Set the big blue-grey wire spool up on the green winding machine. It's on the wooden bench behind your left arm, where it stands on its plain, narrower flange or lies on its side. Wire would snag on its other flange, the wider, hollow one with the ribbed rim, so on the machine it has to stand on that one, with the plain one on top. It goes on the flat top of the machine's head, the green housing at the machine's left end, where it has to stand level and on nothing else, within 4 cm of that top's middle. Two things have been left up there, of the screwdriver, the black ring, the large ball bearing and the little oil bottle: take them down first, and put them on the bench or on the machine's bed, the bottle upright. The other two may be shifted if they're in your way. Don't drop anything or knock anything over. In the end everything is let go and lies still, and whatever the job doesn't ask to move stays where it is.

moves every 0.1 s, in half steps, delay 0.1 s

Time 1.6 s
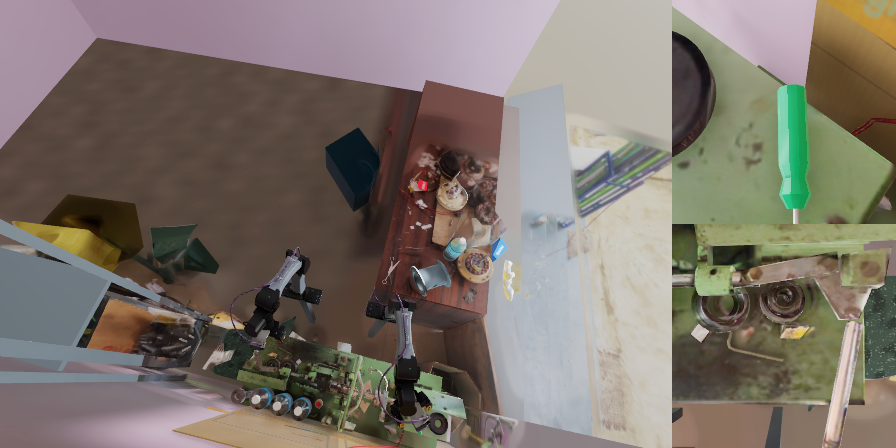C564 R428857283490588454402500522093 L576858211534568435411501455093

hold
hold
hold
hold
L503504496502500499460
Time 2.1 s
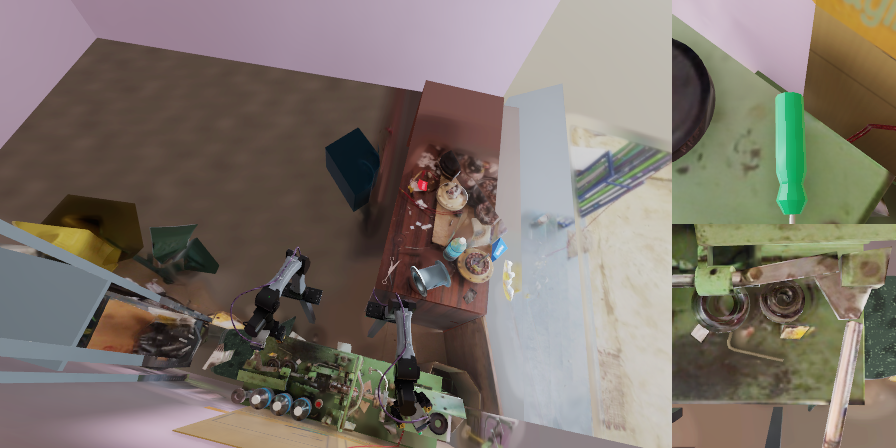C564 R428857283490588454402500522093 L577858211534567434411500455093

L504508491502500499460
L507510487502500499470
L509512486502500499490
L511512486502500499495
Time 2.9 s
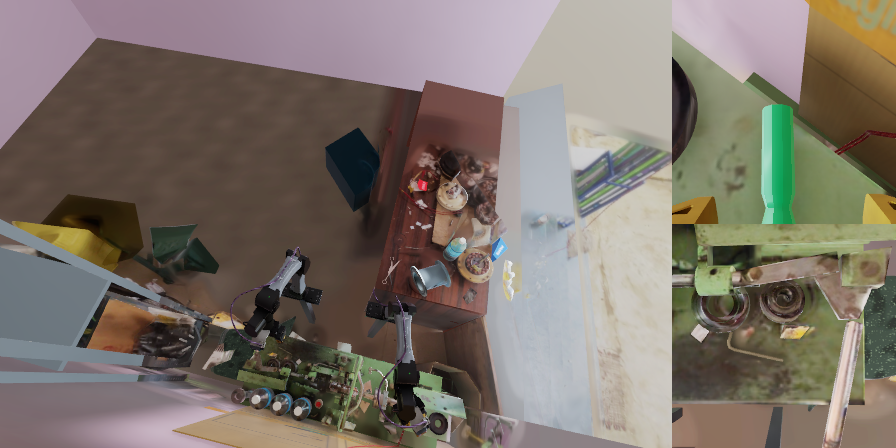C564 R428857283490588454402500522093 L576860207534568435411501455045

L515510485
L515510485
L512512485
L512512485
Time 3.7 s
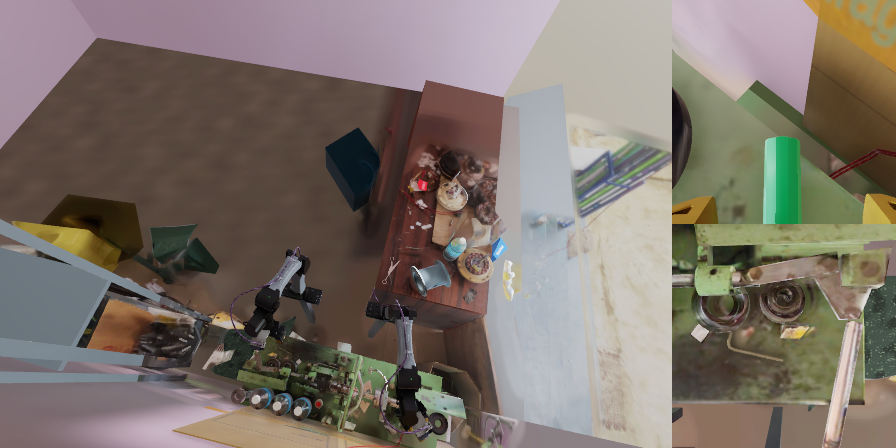C564 R428857283490588454402500522093 L579863203536567435412501453045

L506516490501506502500
L505520493501506502500
L504522495503506501500
L503532501505506502500
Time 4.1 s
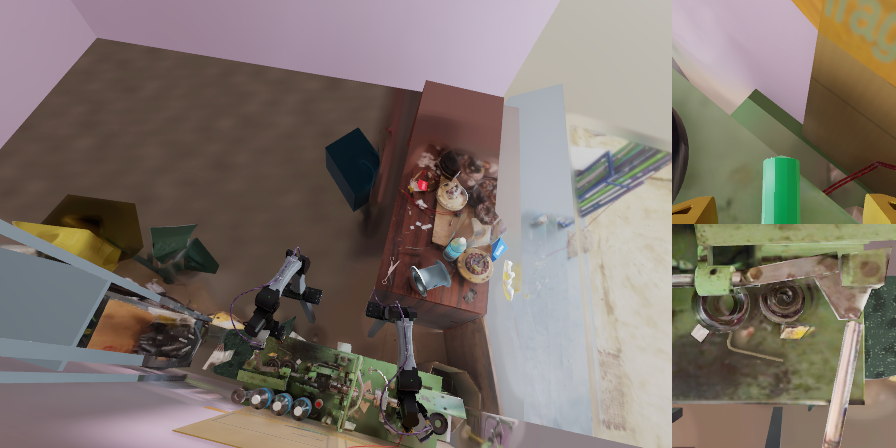C564 R428857283490588454402500522093 L580862201536565433412500453045

L502542504508506503500
L503542505510506502500
L501538506508506503500
L503538505505506502500
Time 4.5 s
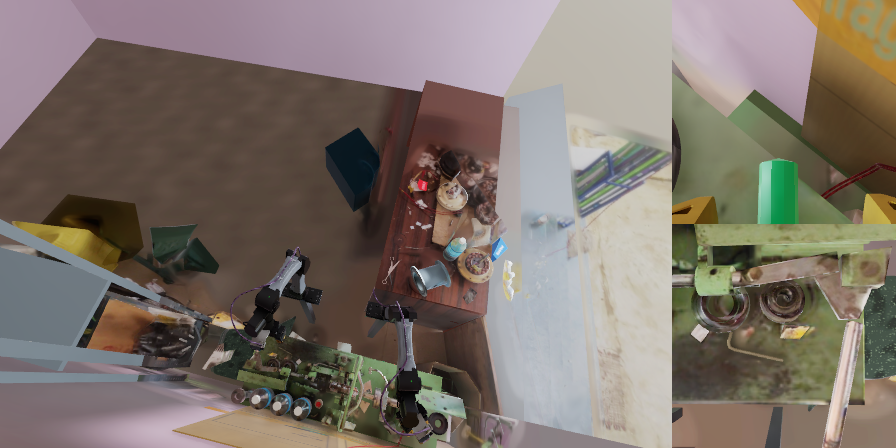C564 R428857283490588454402500522093 L580864201536565433412500453045

L501538506508506503500
L502536508508506503500
L501530506505506502500
L502532508505506502500
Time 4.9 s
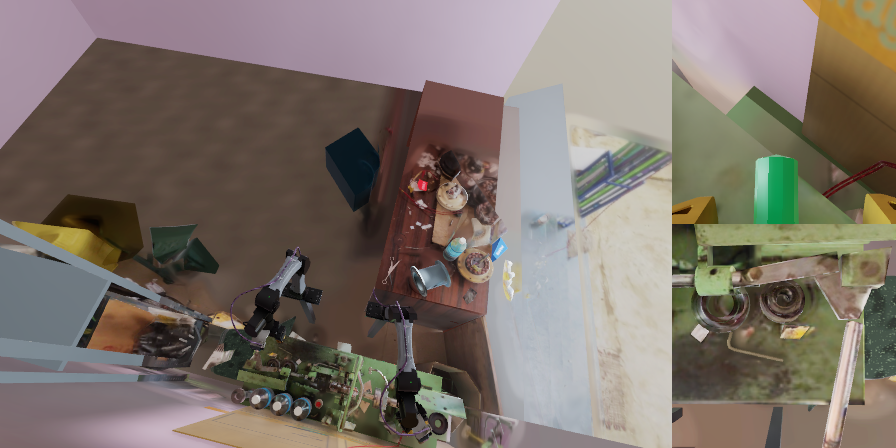C564 R428857283490588454402500522093 L580867201536566434412501453045

L502536508505506502500
L502532508505506502500
L502532512508506503500
L500500500500500500500
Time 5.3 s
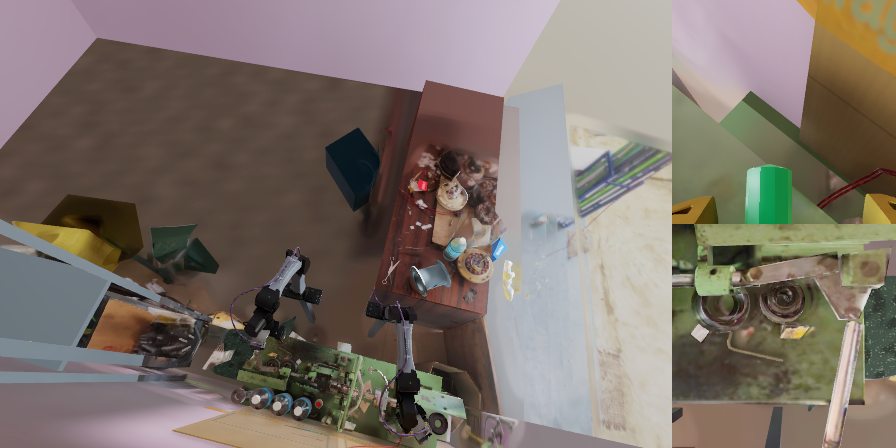C564 R428857283490588454402500522093 L580868199536564432412500453045

L500500500
hold
L503502501
L504504503
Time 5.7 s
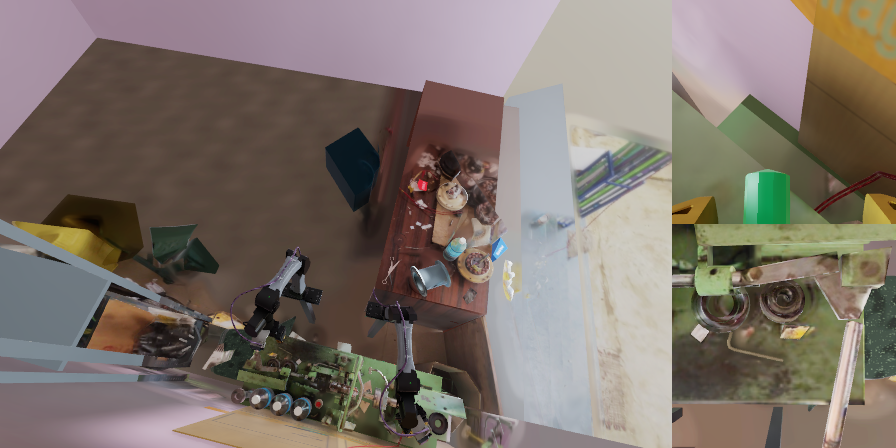C564 R428857283490588454402500522093 L580868199536564432412500453045

L505504502
L504504503
L501504502502500499460
L499506503502500499460
L501506502502500499478
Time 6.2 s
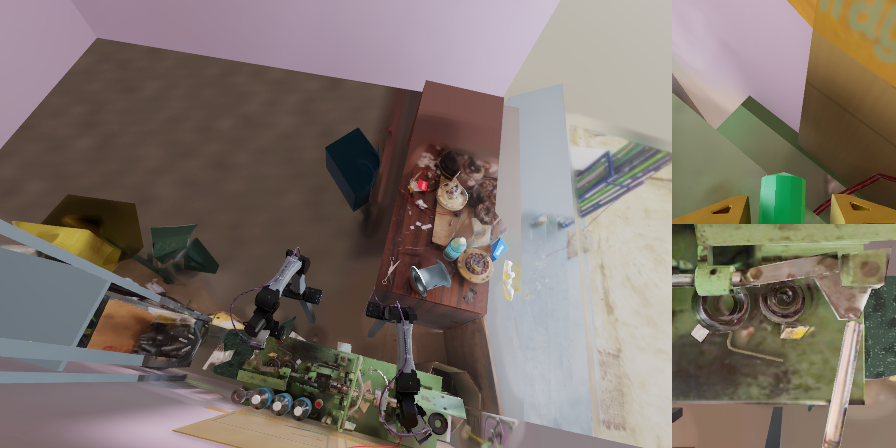C564 R428857283490588454402500522093 L580867199536564432412500453014

L502506504502500499486
L502506504502500499487
L499506503502500499487
L501490506
L503474510
L512442528503498501490
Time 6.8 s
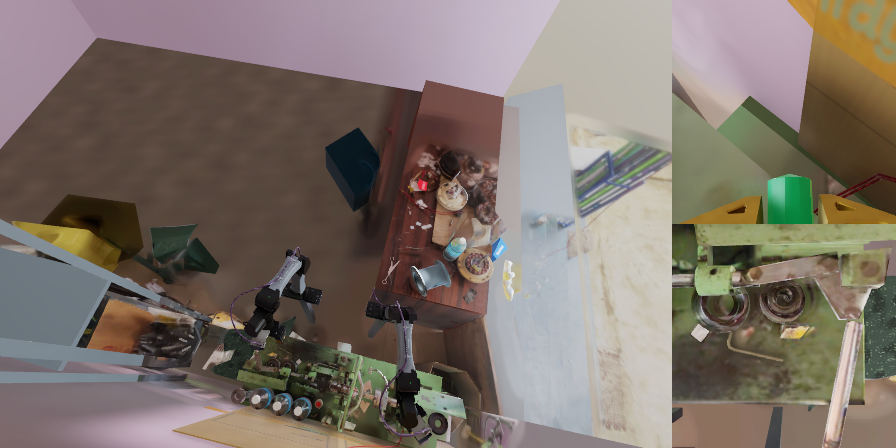C564 R428857283490588454402500522093 L580867199536564432412500453014

L517412545500496500490
L519414551502494499490
L521430559503494501490
L518450552503494501490
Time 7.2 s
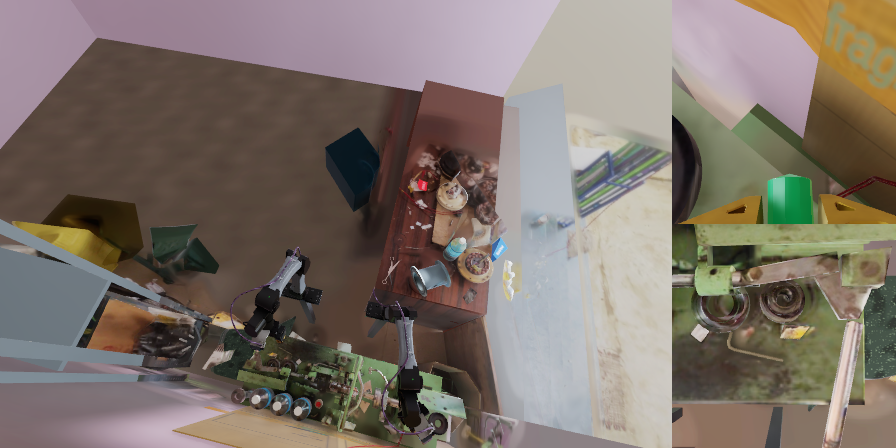C564 R428857283490588454402500522093 L581857202537564433412500452014

L513464543
L509466531
L508462528
L507460523494498501490
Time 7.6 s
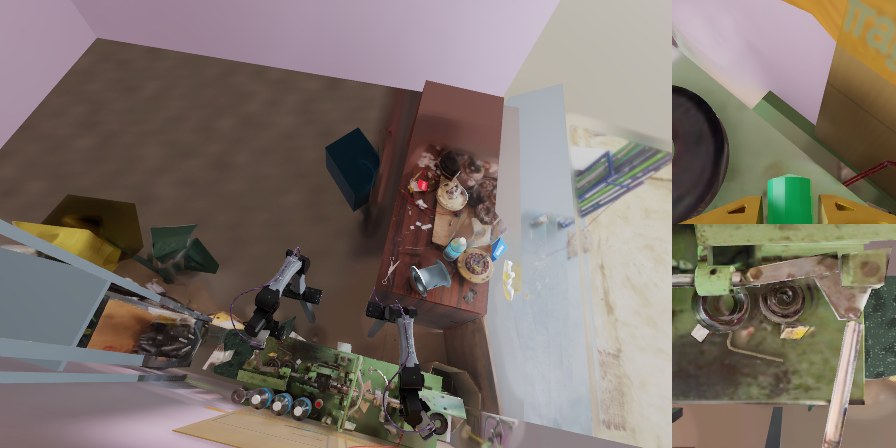C564 R428857283490588454402500522093 L582858205538566435413502452014

L507458523491498500490
L507460519491498500490
L505472513494498501490
L503490505
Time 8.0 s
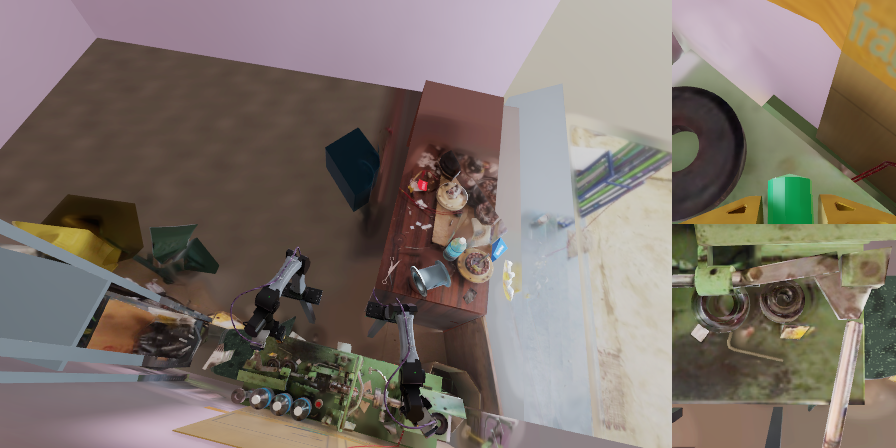C564 R428857283490588454402500522093 L583852208538564433413500451014

L499506498
L499514498
L500512496
L500510496
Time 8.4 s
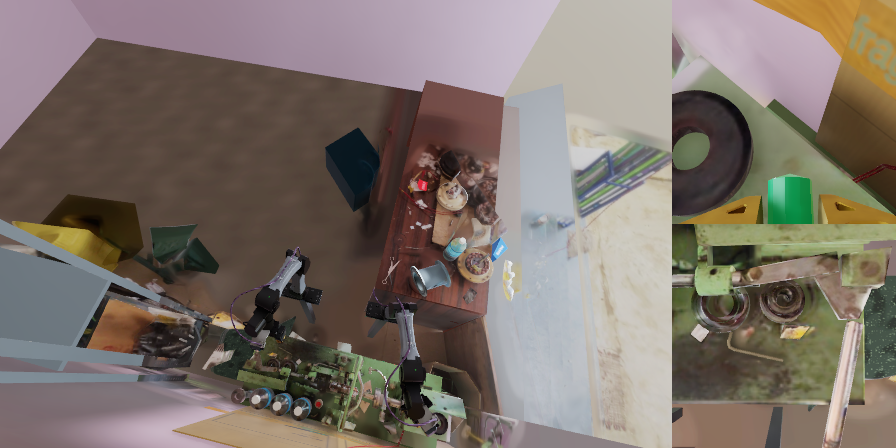C564 R428857283490588454402500522093 L583851208538564433413500450014

L500510496
L500510496
L500510496
L500510496
L500510496
L500510496
L500510496
L500508496
L501506497
L499504498
hold
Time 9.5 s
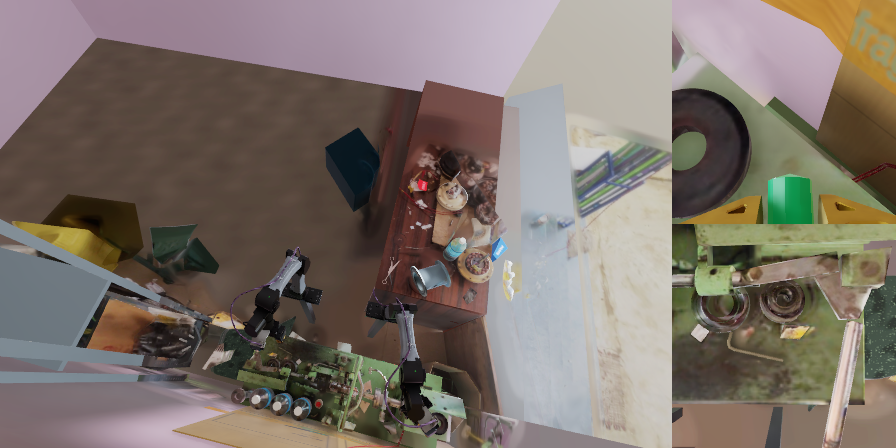C564 R428857283490588454402500522093 L583852207538564434413500450014

hold
L504500500
L519504502500494500490
L543510505500488500490
L570516509500480500490
L597526513500472500490
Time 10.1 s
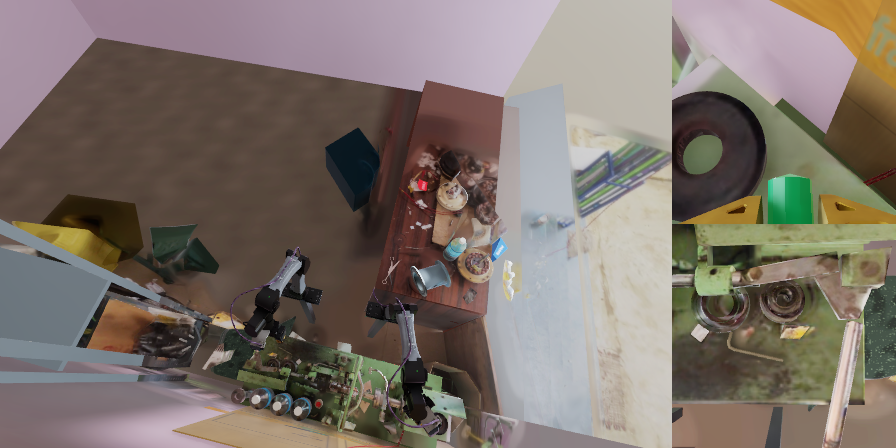C564 R428857283490588454402500522093 L589853209541565436416500446014

L618532520500464500490
L638534528498458501490
L655536539496450500490
L671542556496446500490
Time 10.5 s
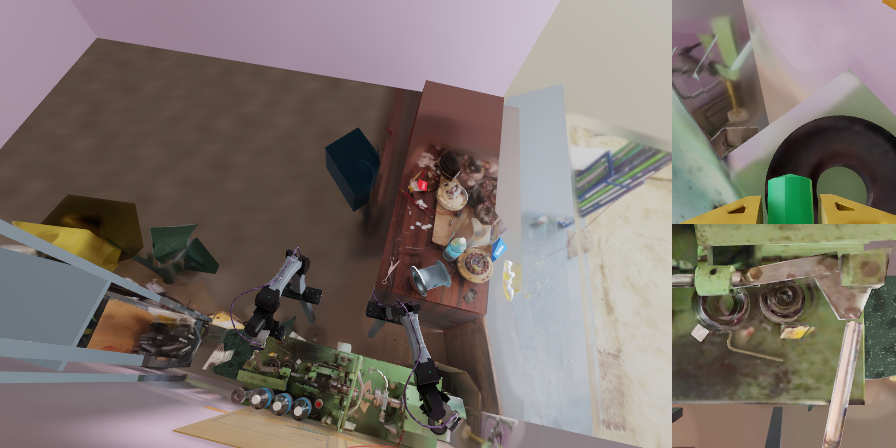C564 R428857283490588454402500522093 L611858215554567448430501428014

L681548575496440500490
L687550597495436498490
L688552619495432498490
L685554645494428497490
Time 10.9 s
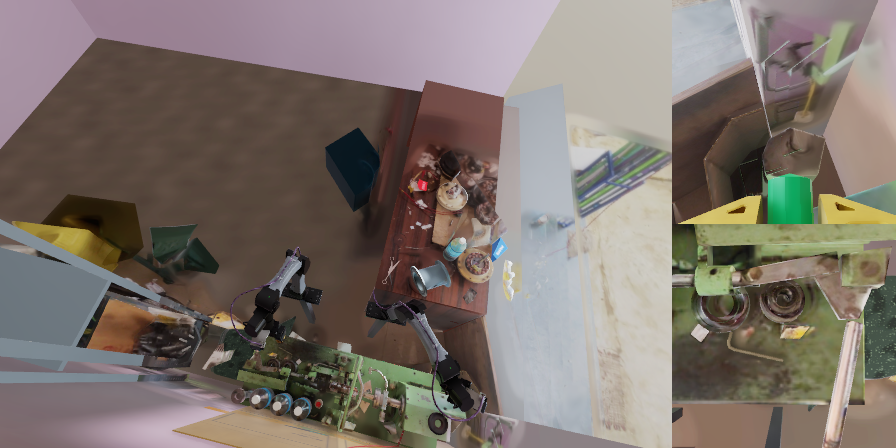C564 R428857283490588454402500522093 L642867233568568472460502408014

L678554669494426497490
L666558696495422496490
L648558716495420494490
L626562736496420493490
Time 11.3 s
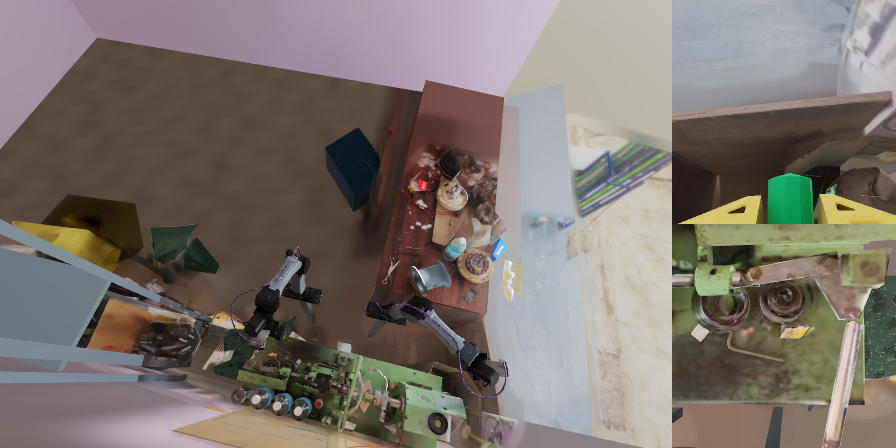C564 R428857283490588454402500522093 L670877267573568503503502400014

L599562753496418493490
L573560764498418492490
L543560770498418492490
L511560774500418491490
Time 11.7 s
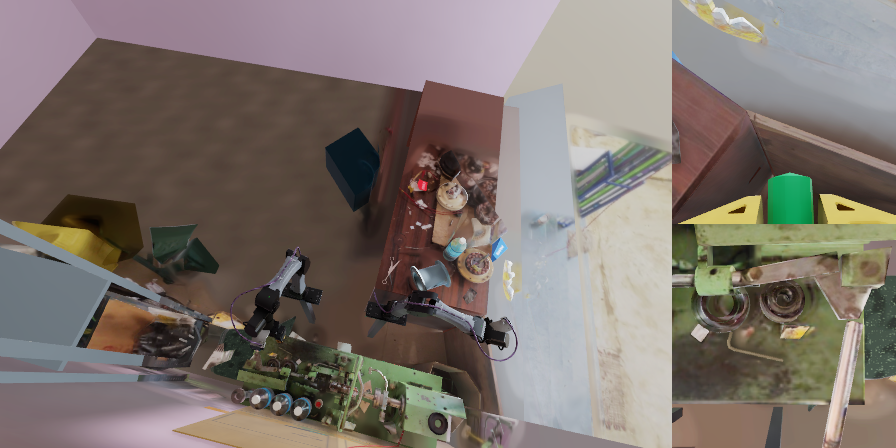C564 R428857283490588454402500522093 L683887313563568537548502413014

L479560770501418493490
L452560761503420492490
L427558747503422492490
L403556730505424493490
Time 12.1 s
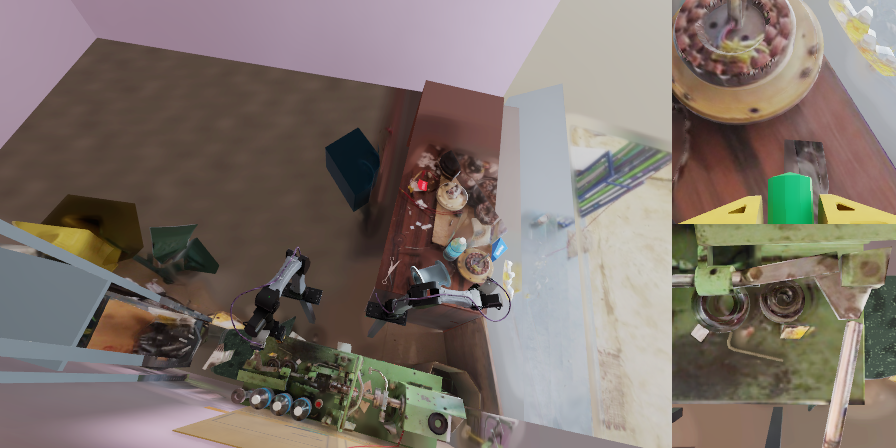C564 R428857283490588454402500522093 L675897359540568562583502444014

L385552713505426493490
L370548689505428493490
L359546667506432495490
L354544645507436496490
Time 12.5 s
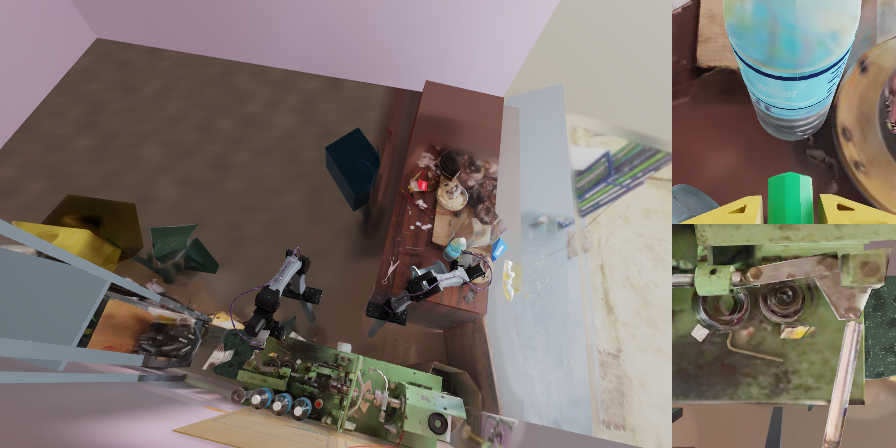C564 R428857283490588454402500522093 L653905394512567573598502483014

L356542622507442496490
L360538599508446498490
L370534579508452498490
L381530561506458499490
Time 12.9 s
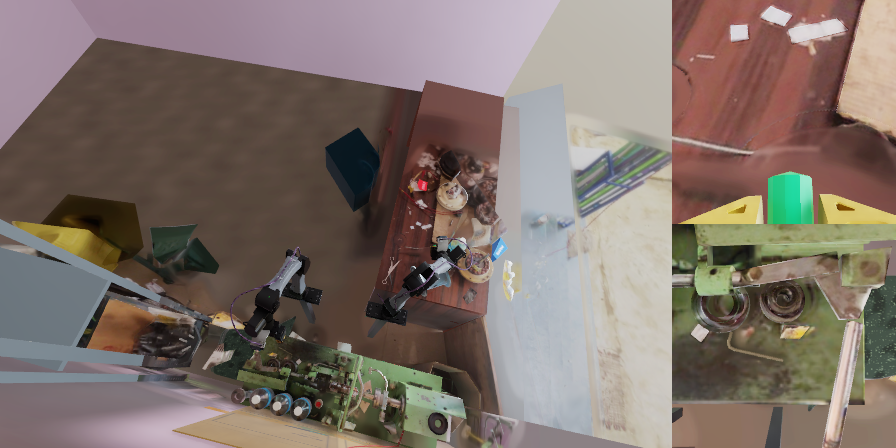C564 R428857283490588454402500522093 L628912412488565575599501514014

L396526547506464499490
L414522533504470500490
L435518522504478500490
L458514510503486501490
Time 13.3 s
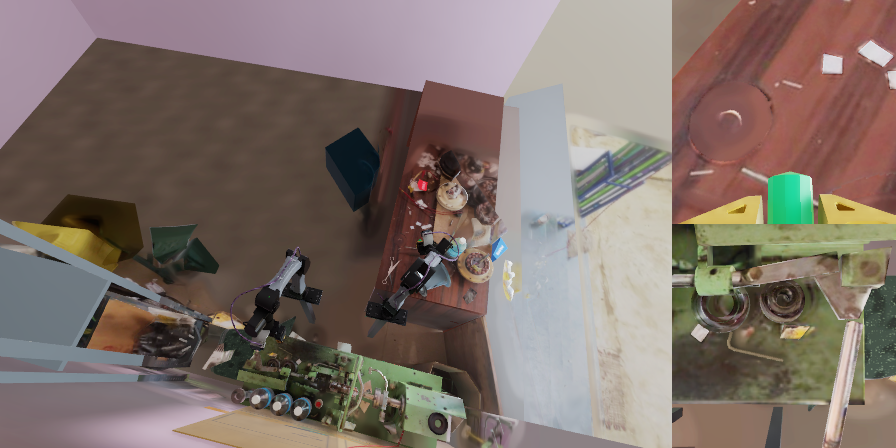C564 R428857283490588454402500522093 L613914419476565572595500532014

L479510502504492503490
L490508498
L494510497
L493510495
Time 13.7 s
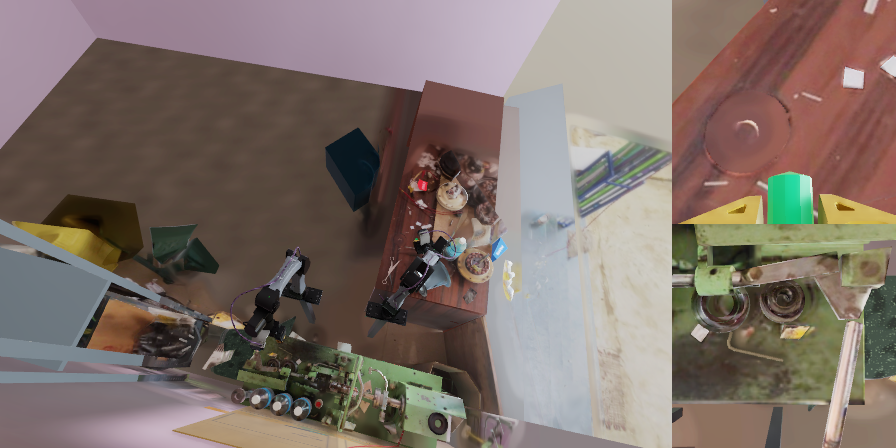C564 R428857283490588454402500522093 L611915420474564572594500534014

L493510495
L495508496
L499504498
hold
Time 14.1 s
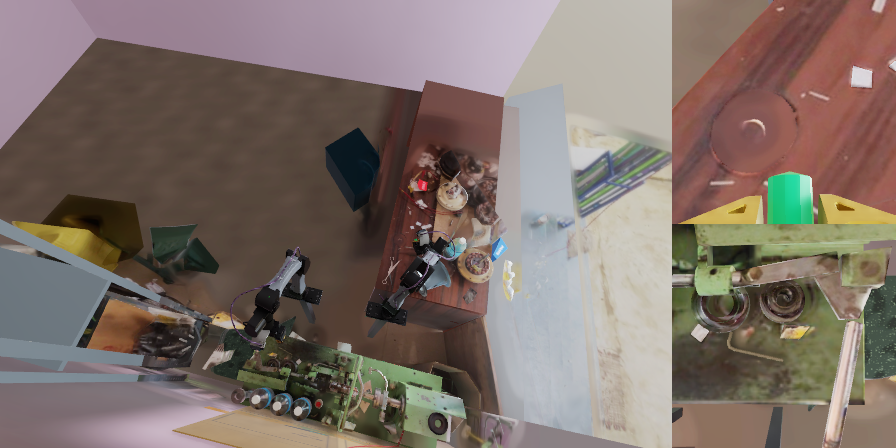C564 R428857283490588454402500522093 L610916420472563572594501535014

hold
L503514505
L506526511
L512552523
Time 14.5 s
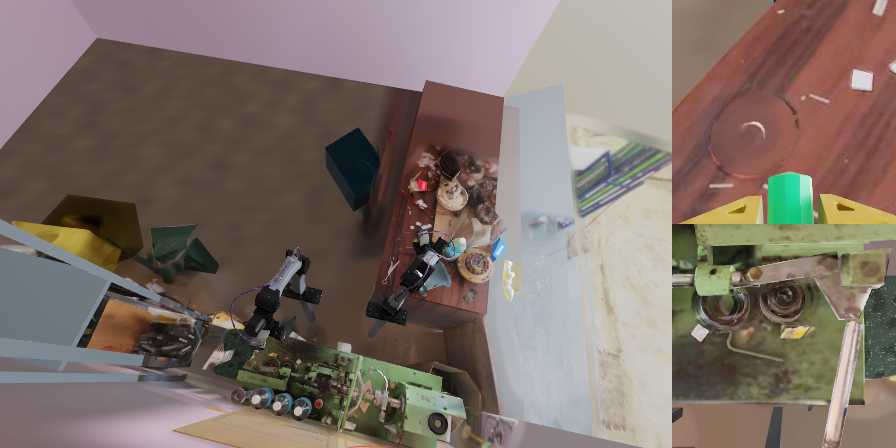C564 R428857283490588454402500522093 L610917421472563572594501535014

L518566531
L518560536
L523554544504502495490
L528546555507502492490
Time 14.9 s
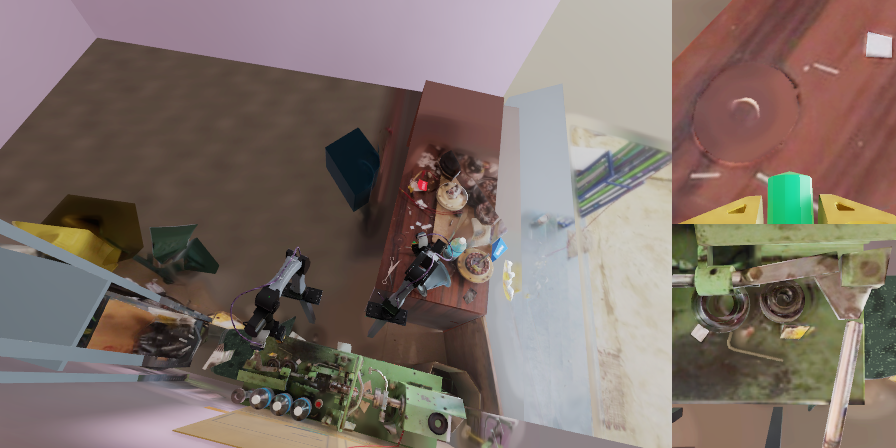C564 R428857283490588454402500522093 L611931422470565570593505536014

L534546561509502491490
L535546559507504492490
L531542551505504493490
L528532546505504493490
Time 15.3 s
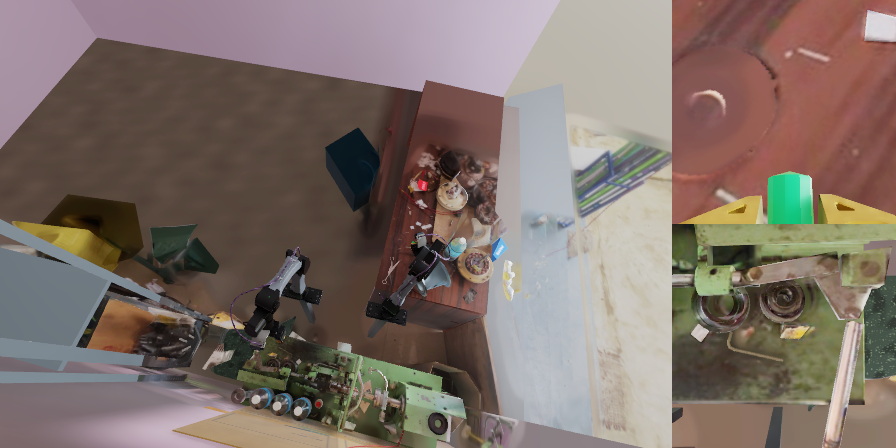C564 R428857283490588454402500522093 L613943427469564571593504537014

L525516539505504493490
L521512532505504493490
L519512528503504494490
L518514527502506495490
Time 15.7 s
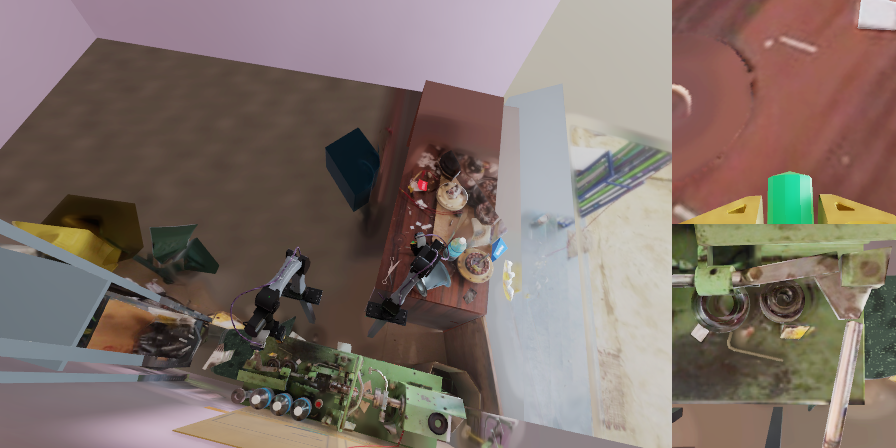C564 R428857283490588454402500522093 L614947430470563572593502537014

L516510523502506495490
L515506521502504495490
L517506520502504495490
L516510519500504496490
